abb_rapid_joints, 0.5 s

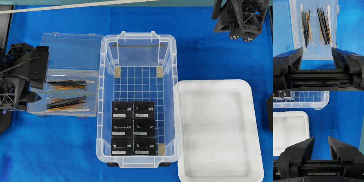R joints -33 -14 12 11 77 -35, 151 -165 268, 0 30 -95, 100 1 1, 27. L joints 14 -36 56 -3 52 18, 45 250 132, 4 -31 -95, -100 4 -5, 59. Camera -163 -2 766, 30 2 -95, 2 -100 -1
T_ROB_R: MoveAbsJ [-32.9,-13.9,12.3,10.7,77.3,-34.9], vmax, fine, tool0;
T_ROB_R: g_MoveTo 27.4;
T_ROB_L: MoveAbsJ [14.2,-35.9,56.1,-3.0,51.8,17.7], vmax, fine, tool0;
T_ROB_L: g_MoveTo 58.8;

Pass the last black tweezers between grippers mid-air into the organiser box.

T_ROB_L: MoveAbsJ [24.3,-37.2,49.5,-10.4,60.3,29.0], vmax, fine, tool0;
T_ROB_L: g_MoveTo 59.8;
